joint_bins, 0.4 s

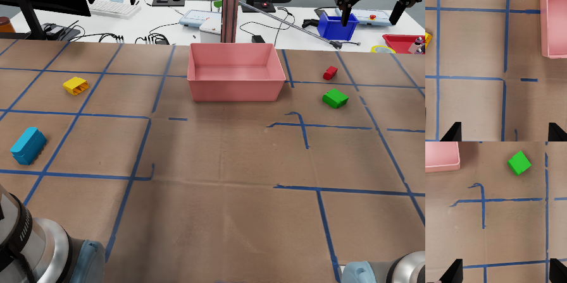R joints 89 -96 95 -94 -95 1, 474 -272 359, 7 -9 -99, -3 -100 9, 88. L joints -88 -93 -87 -86 90 1, 540 267 357, 8 0 -100, 2 -100 1, 88. Camera -73 11 588, 67 3 -74, 6 -100 1

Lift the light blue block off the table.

128 128 128 128 128 128 255 157 113 106 135 144 158 255
